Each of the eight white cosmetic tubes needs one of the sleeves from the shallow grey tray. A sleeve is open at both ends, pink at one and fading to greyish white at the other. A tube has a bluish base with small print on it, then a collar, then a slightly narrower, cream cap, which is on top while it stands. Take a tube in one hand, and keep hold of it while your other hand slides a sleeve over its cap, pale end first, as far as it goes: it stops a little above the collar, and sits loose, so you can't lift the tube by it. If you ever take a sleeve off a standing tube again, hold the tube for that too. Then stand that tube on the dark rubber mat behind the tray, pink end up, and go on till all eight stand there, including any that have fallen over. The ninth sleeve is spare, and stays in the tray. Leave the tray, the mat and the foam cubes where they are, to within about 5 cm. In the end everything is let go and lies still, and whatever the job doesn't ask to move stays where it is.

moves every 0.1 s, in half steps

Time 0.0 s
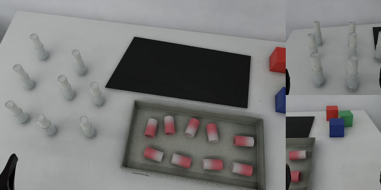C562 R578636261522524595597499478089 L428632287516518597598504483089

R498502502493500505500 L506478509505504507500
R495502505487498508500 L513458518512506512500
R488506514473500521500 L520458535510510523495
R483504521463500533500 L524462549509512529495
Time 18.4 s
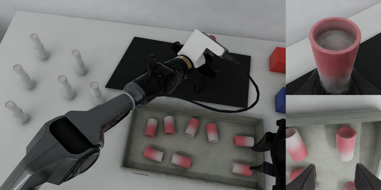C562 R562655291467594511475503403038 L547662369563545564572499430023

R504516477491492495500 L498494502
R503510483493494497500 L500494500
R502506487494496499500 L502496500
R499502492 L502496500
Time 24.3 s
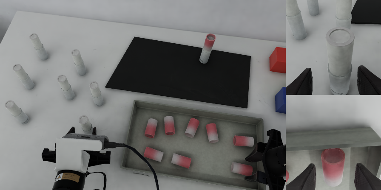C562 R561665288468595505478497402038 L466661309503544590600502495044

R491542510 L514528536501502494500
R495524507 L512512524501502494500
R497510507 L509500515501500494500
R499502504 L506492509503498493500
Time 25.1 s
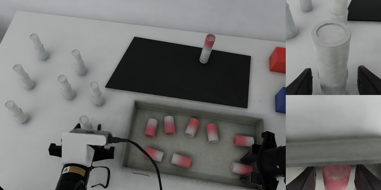C562 R560669288468595506478499403038 L468664313505544590600500494044

L499494504
L498496502
L500496500
hold
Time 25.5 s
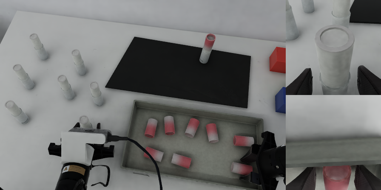C562 R560669289468595506478499403038 L467664313504544590600500495044

hold
hold
hold
R500498500500500500478 L502500500500502500467
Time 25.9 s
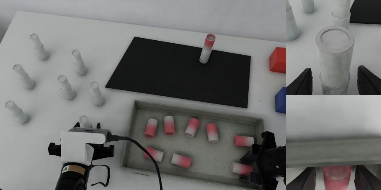C562 R560669289469595507478499403032 L467663313505544590600499495037

R500498500500500500478 L502500500500502500467
R500474500500498500490 L500490500500500500481
R500450500502498500493 L500478500500500500489
R488430502517472483493 L500462500502502502489
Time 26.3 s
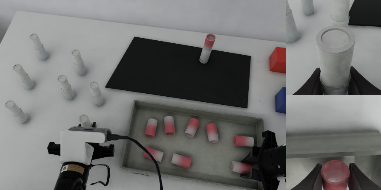C562 R560666288469595507480500402024 L468661313505544590600499495023

R479418510535446468493 L500452500502502502489
R472426513547424455490 L511448504505512505490
R471436519554416450490 L522450508508522509490
R471448523560412449490 L535460514512534512490
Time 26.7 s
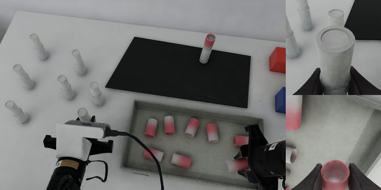C562 R553655288483597519523523405024 L469653314510541591599501489023

R470454527562410449490 L548468518516544513490
R469454532564406448490 L556478517519548515490
R464452537567406450490 L558486517516548513490
R458450540567404452490 L557492515516548509490
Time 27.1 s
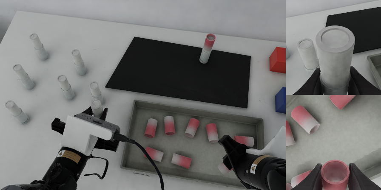C562 R547651289492591541572534439024 L477648318529534589593510466023

R452446541569404454490 L555498515514546508490
R447442544571402453490 L557502513511546506490
R440438543573402455490 L557498513511544504490
R434434542575402455490 L559492514510544500490
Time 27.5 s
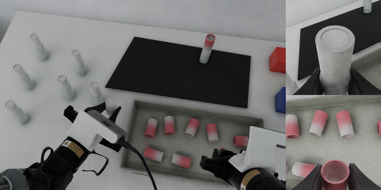C562 R541647292486578561597522494024 L484649320550531581581517444023

R425430539576400457490 L560488516512544500490
R419426536576400457490 L560488516512546500490
R412424531576400459490 L559488514512546500490
R409422528576400461490 L559484512514546498490
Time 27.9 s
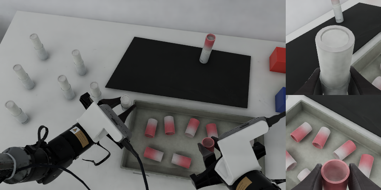C562 R532640296468561573587489547024 L493649323569529567563522426023

R409422526576402461490 L559480510514546498490
R408426522575402463490 L557476511516546499490
R406428518573400465490 L557474511518548499490
R406422518574400469490 L554474507520548501490
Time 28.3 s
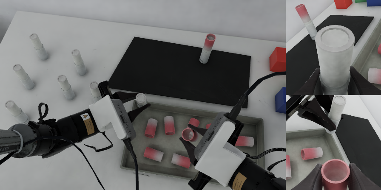C562 R521633299444546568546449573024 L503648324584527547539530413023

R405422514572398471490 L552474505520548501490
R413428511571402476490 L549470504523546502490
R422434507566406481490 L547468502523546504490
R442452508551428489490 L538464500523540504490
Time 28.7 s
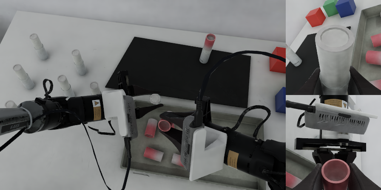C562 R509627302421539547496420560024 L511647324593527524511544411023

R461468509536448498490 L532464497521534505490
R477472506521470505490 L521460490514522502490
R484468503510484510490 L512456486508514501490
R488462500506492513490 L504454485
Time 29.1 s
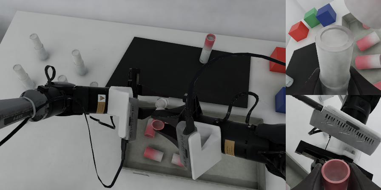C562 R506628303416539537483415550024 L514645321595531510492551415023

R488462500504494513490 L500446490501498492490
R490462502504496513490 L500452500498492490490
R490462502502496514490 L501464504496492490490
R492468501502498512490 L501470508496492490490
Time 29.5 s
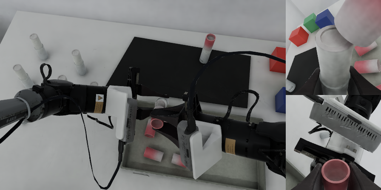C562 R506626303414536536484414549024 L513642319595530509491553416023

R494476501500500510490 L501472508496490490490
R496486501499500506490 L501472508497492492490
R498492502 L502472510497492492490
R500496502 L502476510497492492490
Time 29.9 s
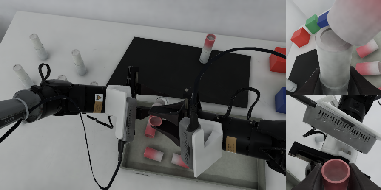C562 R505624303413533536487414549024 L513640320595529510493553415023

L501484508497494494490
L501492506
L502498502
hold
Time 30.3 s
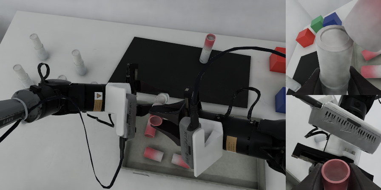C562 R505624303413533536487414549024 L513639321596527512496552415023

hold
R503504504
R505506507
R504508511
R502508512
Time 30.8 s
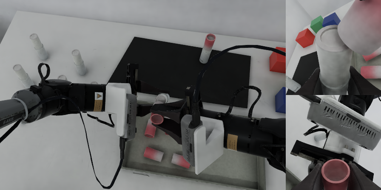C562 R506624304413533536488414549024 L514639320596527512496552414023

R508506509
R513502506
R513502506
R509502507
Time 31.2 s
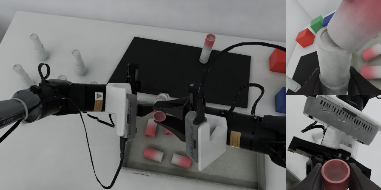C562 R507624305412532536489414549024 L514639320596527512496552414023

R493504509
R482504511
R482502513
R488502514
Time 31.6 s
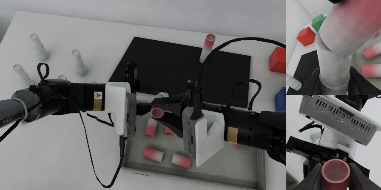C562 R506623307412532536488414549024 L513639321595527513497551414023

R503496518498502498490 L503498495
R517492519496502501490 L505498491
R516488520489504504490 L505498491
R512486524481508507490 L505500491
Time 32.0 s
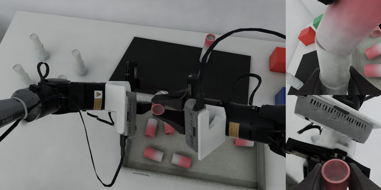C562 R506622308411532533490417555024 L513638322595527514498551414023

R504488526471514509490 L503502491
R498490527466518512490 L501502492
R500494522464522514490 L501502492
R501500518462522515490 L503502491
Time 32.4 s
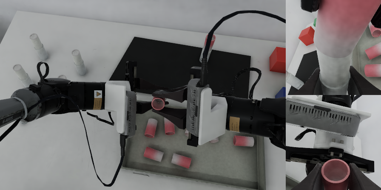C562 R506621310412533533500430571024 L513638322595527514498551414023

R505506515464520514490 L503502491
R504510513464520514490 L501502494
R504516513473516511490
R506522511481514507490
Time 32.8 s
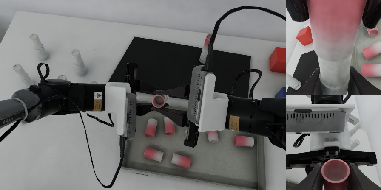C562 R506622311412532534511445582024 L513639321595528513497551414023

R507530515490510504509
R507536517496508501500 L502496500
R507536517 L500496500
R507530517 L498496502
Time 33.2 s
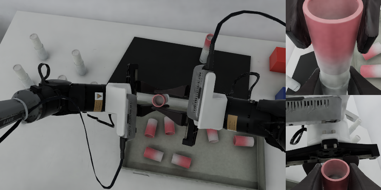C562 R507625313412531535515448584025 L513639321595528512496551414023

R506524513 L498496502
R506520511 L498498502
R508520509499504494500 L500496502
R508520509499504494500 L500496502
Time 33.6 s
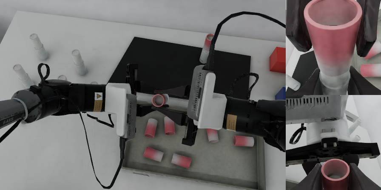C562 R507626313411530535515448584025 L513639321595528512496551414023

R508518509501504494500 L500496502
R508518509501504494500 L500496502
R506518509501504494500
R506516509501504494500
R506516509499504494500
R506514509
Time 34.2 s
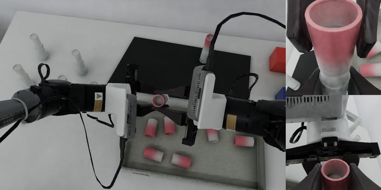C562 R507626313411531535515447584025 L513639321595528512496551414023

R505512507 L500496500
R505510505 L500496500
R505508503 L502494500
R505508503 L502494500
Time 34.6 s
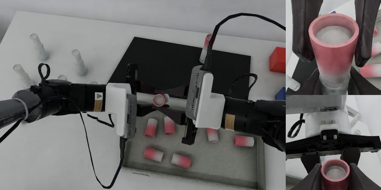C562 R507628314413533536515447584025 L513639321595528512496551414023

hold
R502496498
R502496498
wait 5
R502498498502498502514
R500498500502500502514
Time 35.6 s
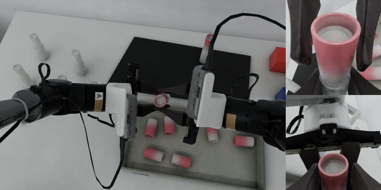C562 R509629315414534538516447583034 L514637320596526511495552415023

R510482490500498502507 L496504503
R514464475499494506500 L492520512497494507490
R538438461490512514500 L505528528493482505490
R552414450483532521500 L517530542487470506490
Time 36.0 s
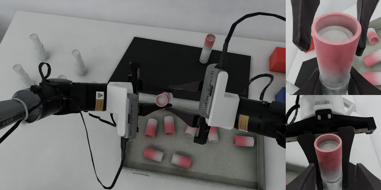C562 R515626314416535542521449584038 L515636320596525513498552415023

R547412452472556535500 L546536567476452504490
R538422463463576547500 L565542586468438503490
R528440475453584559500 L578544600459428499490
R521454478450582565500 L579544604453426496490
